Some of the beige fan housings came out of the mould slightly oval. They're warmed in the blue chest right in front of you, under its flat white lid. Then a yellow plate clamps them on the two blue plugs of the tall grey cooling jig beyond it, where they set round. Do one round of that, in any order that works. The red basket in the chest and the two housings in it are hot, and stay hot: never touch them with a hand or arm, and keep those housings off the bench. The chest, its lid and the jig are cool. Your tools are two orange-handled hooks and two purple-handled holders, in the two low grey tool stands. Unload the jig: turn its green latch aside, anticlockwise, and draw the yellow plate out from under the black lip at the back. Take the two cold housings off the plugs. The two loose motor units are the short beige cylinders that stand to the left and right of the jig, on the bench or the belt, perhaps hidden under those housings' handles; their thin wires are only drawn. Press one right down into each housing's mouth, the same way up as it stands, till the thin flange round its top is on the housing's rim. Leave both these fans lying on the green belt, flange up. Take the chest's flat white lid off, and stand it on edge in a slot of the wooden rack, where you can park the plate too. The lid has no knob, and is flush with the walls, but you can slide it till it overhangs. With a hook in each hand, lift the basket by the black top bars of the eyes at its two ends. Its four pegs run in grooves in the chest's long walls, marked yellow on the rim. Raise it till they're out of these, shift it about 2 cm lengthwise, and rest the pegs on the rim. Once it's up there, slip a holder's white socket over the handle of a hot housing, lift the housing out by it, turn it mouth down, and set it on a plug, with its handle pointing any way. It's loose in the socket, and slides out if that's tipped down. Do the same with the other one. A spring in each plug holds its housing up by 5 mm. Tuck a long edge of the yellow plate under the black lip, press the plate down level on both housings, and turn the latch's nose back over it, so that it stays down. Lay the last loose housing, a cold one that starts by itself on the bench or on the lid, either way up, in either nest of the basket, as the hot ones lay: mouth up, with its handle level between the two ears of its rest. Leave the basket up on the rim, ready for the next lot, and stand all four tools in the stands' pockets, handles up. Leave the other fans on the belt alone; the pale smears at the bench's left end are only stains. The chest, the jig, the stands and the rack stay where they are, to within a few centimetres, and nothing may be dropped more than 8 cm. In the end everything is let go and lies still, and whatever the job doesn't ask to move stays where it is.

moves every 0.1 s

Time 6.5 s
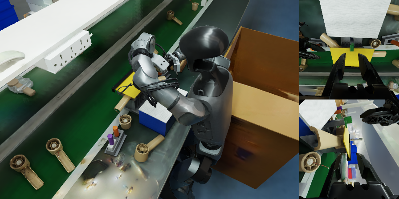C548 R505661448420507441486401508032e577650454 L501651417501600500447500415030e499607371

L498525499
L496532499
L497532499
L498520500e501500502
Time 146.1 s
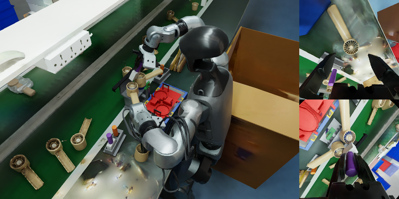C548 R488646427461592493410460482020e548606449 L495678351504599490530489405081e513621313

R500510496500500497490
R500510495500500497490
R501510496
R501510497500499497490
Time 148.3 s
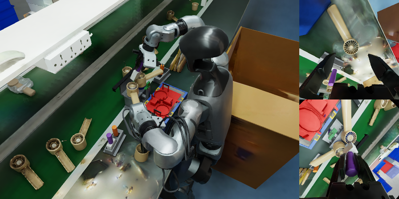C548 R490645427464593493409463481020e548605449 L495678351504599490530489405081e513621313

R516498498
R512499498
R506503498
R503506499
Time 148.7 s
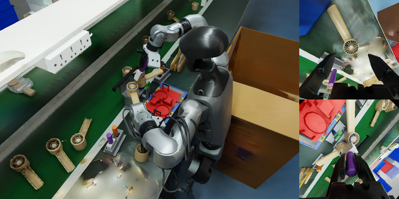C548 R494645426464593493409464481020e551605450 L495678351504599490530489405081e513621313

R503507500
R504508501
R504508501
R505510501
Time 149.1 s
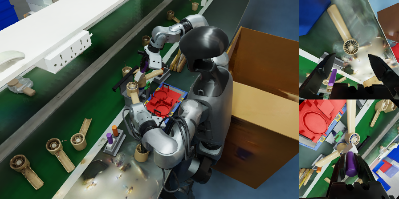C548 R494646426462592493410462481020e552605450 L495678351504599490530489405081e513621313

R506512501
R507514501
R506513501500501497490
R506513501500501496490
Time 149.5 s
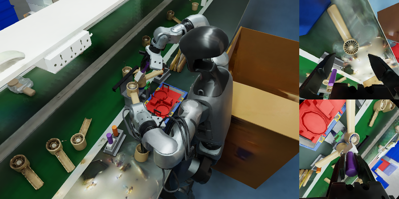C548 R495646426460591493411459481020e553605451 L495678351504599490530489405081e513621313

R506513502499501495490
R505513502499501495490
R505513501499500495490
R505513502500501495490
R505513502500501495490
R505513502500501495490
R505513502500501495490
R505513502500501495490
R505513502500501495490
R505513502500500495490
R505513502500501495490
R500503502499501495490
R494492503499501495490
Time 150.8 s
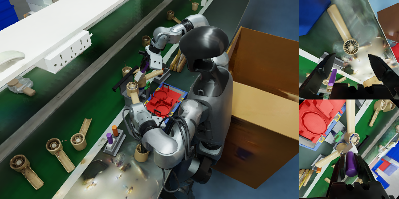C548 R495646426462592493410461482020e552605450 L495678351504599490530489405081e513621313

R489485509499501496490
R484478514
R487484513
R490491510
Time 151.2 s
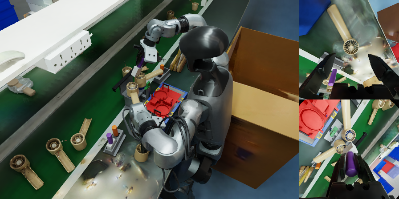C548 R491641429465593492408464483020e550604449 L495678351504599490530489405081e513621313

R500509505
R506524502
R511534501
R511533501
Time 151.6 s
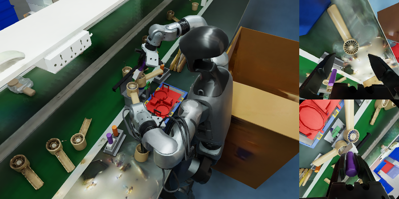C548 R492647429463592492409462482020e551606451 L495678351504599490530489405081e513621313

R508524502
R506519502
R505518502500501496490
R501507503500501495490
